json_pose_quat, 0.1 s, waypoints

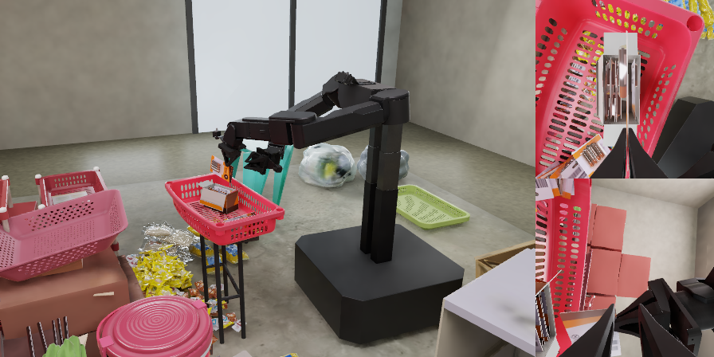R 485 -54 190, 86 51 7, -15 11 98, 23. L 558 -87 190, 17 -31 -93, -85 -53 2, 2. Camera 1013 1695 797, -31 -89 -34, -94 33 0
{"right": {"position": [0.485, -0.054, 0.190], "rotation": [0.413, 0.285, 0.618, 0.605], "gripper": 0.023}, "left": {"position": [0.558, -0.087, 0.190], "rotation": [0.094, 0.861, -0.476, 0.154], "gripper": 0.002}}

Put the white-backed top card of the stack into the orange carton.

{"right": {"rotation": [0.412, 0.285, 0.621, 0.603], "gripper": 0.024}, "left": {"position": [0.560, -0.096, 0.181], "rotation": [0.093, 0.862, -0.474, 0.154], "gripper": 0.000}}
